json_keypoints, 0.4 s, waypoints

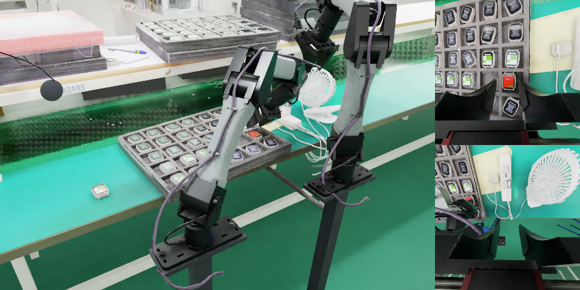R 283 -361 241, 42 1 -91, 0 -100 -1, 47. L 314 -155 74, 73 19 -66, 9 -98 -19, 51. Camera -495 484 584, 74 -45 -50, -52 -85 0
{"right": {"points": [232.7, -361.7, 350.1, 283.4, -327.3, 241.7, 283.6, -394.1, 241.1]}, "left": {"points": [226.7, -178.3, 152.9, 316.9, -190.3, 67.0, 310.6, -120.5, 80.3]}}

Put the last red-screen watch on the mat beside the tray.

{"right": {"points": [232.6, -361.5, 350.2, 283.4, -327.5, 241.8, 283.6, -393.8, 241.3]}, "left": {"points": [223.8, -176.3, 114.2, 315.7, -189.8, 30.4, 310.0, -120.5, 42.7]}}
